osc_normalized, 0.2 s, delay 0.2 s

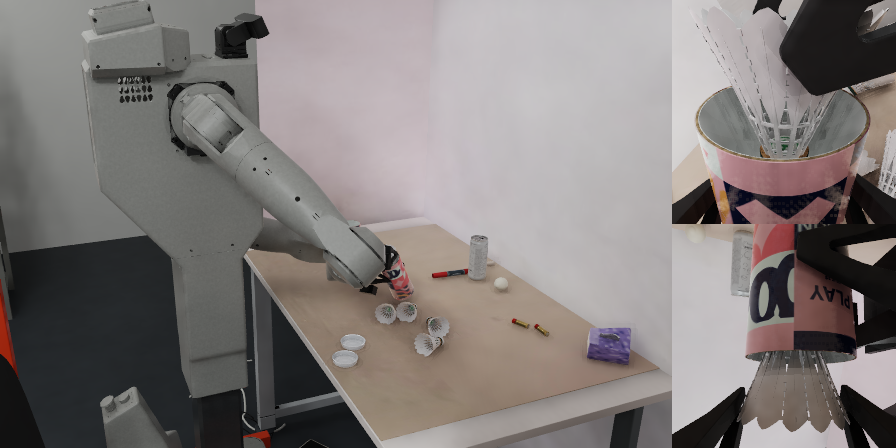R 505 -55 180, 85 49 -20, -52 85 -13, 58. L 543 -35 110, 37 -93 -5, -82 -30 -48, 68. Camera -334 -1689 941, 36 87 -34, 92 -39 0

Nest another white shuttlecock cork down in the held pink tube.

[0.002, -0.007, 0.013, -0.007, -0.006, -0.008, -0.65, 0.000, 0.000, 0.000, 0.000, 0.000, 0.000, -0.35]
